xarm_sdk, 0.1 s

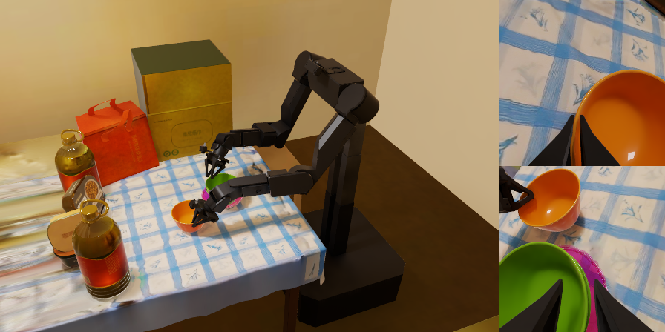R 538 -49 121, 56 47 -68, 40 -87 -28, 33. L 669 177 65, 70 -3 -71, 18 -96 21, 6. Camera 908 1487 1243, -28 -78 -56, -94 34 0
right.set_servo_cartesian([537.6, -48.7, 120.8, -157.8, -42.9, 9.1])
right.set_gripper_position(282)
left.set_servo_cartesian([668.8, 177.3, 65.3, 163.3, -41.7, 21.7])
left.set_gripper_position(53)

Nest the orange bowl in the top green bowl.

right.set_servo_cartesian([548.6, -64.2, 158.2, -156.9, -44.0, 8.2])
right.set_gripper_position(294)
left.set_servo_cartesian([666.8, 173.5, 62.2, 163.1, -41.0, 22.0])
left.set_gripper_position(0)
